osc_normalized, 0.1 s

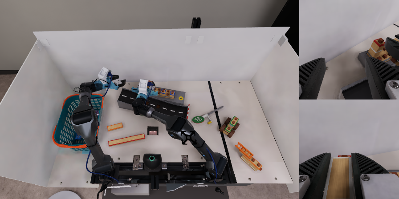R 512 62 145, 94 -22 -27, -22 -97 1, 31. L 522 241 173, 64 -66 -40, -66 -73 15, 60. Camera -196 35 1006, 56 2 -83, 0 -100 -2

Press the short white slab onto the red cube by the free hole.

[0.000, 0.000, 0.000, 0.000, 0.000, 0.000, 1.00, 0.004, 0.004, -0.026, -0.007, -0.001, 0.003, -0.27]
